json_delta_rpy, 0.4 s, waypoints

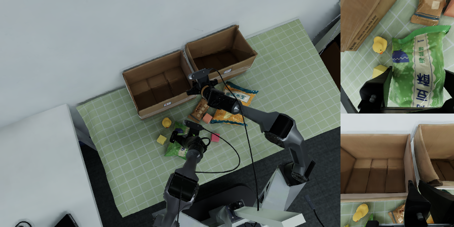R 520 -54 154, 67 1 -74, 2 -100 1, 17. L 311 90 42, 33 8 -94, -60 -75 -28, 100. Camera 94 238 1312, 27 -10 -96, -37 -93 0

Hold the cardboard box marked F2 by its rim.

{"right": {"position": {"x": 3.5, "y": -0.6, "z": 1.8}, "rotation": {"roll": 0.4, "pitch": -0.4, "yaw": 0.6}, "grip": 0.05}, "left": {"position": {"x": 0.2, "y": 2.4, "z": -5.6}, "rotation": {"roll": -0.6, "pitch": 0.3, "yaw": 0.4}, "grip": 0.93}}
